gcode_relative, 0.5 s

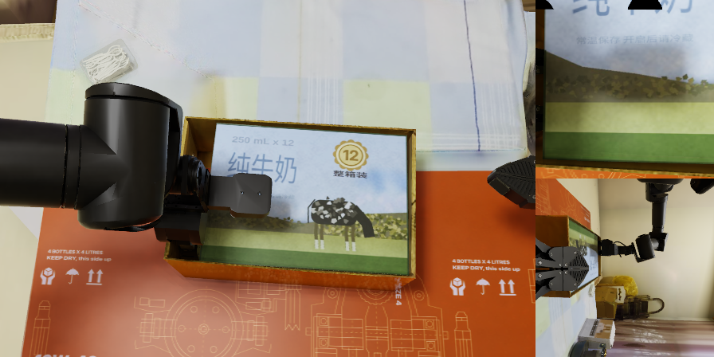R 373 -268 192, 17 99 2, 99 -17 0, 0. L 339 119 23, 0 0 -100, -100 7 0, 38. Camera 160 -2 845, 31 2 -95, 1 -100 -2

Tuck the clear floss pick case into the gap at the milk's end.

T2 G91 G1 X-0.5 Y0.2 Z92.9 A0.0 B0.1 C0.1 S38.8
